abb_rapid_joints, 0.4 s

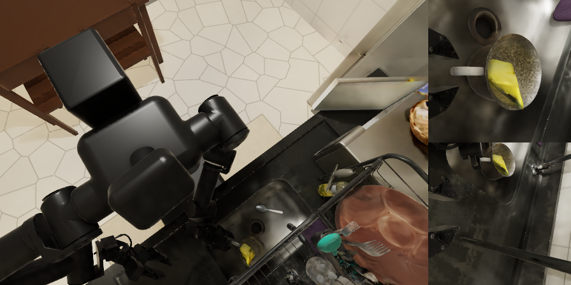R joints 2 -91 67 -141 -51 -9 -38, 253 -205 173, 68 32 -67, 42 -91 0, 36. L joints -2 3 -53 -73 47 -12 71, 340 58 -38, 56 36 -75, 54 -84 0, 39. Camera 198 63 1181, -25 17 -95, 57 82 0
T_ROB_R: MoveAbsJ [2.2,-91.0,67.3,-141.2,-51.0,-9.4,-38.4], vmax, fine, tool0;
T_ROB_R: g_MoveTo 36.4;
T_ROB_L: MoveAbsJ [-2.4,2.8,-52.9,-72.6,47.5,-12.4,71.4], vmax, fine, tool0;
T_ROB_L: g_MoveTo 38.7;

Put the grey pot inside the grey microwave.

T_ROB_R: g_MoveTo 36.5;
T_ROB_L: MoveAbsJ [-8.2,1.6,-54.4,-60.2,52.8,-17.3,65.3], vmax, fine, tool0;
T_ROB_L: g_MoveTo 24.7;
